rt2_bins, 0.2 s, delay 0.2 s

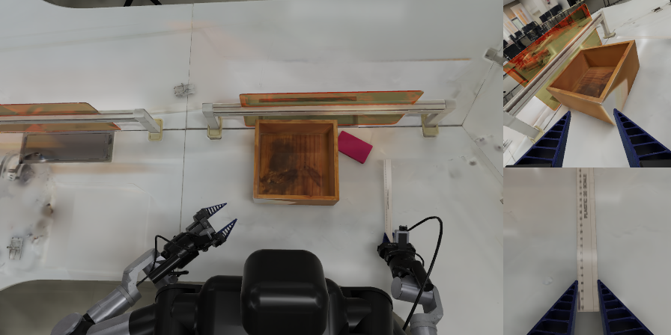R 219 -431 18, 69 1 -72, 1 -100 0, 28. L 272 136 238, 62 -73 -28, -77 -51 -39, 61. Camera 139 -10 1406, 24 6 -97, 1 -100 -6

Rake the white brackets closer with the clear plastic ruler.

0 131 138 127 126 104 119 255 131 121 129 129 129 127 107
